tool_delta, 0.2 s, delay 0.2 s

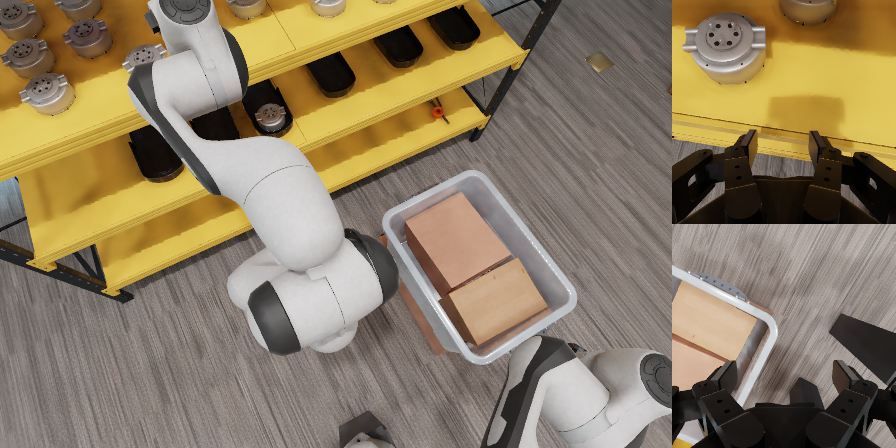R 438 887 -1, 0 100 1, -56 1 -83, 85. L -308 677 628, -29 86 42, 82 0 57, 47. Camera 1167, 0 93 37, 100 0 0

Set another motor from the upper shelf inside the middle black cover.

R500500500500500500500 L544472508502508500499
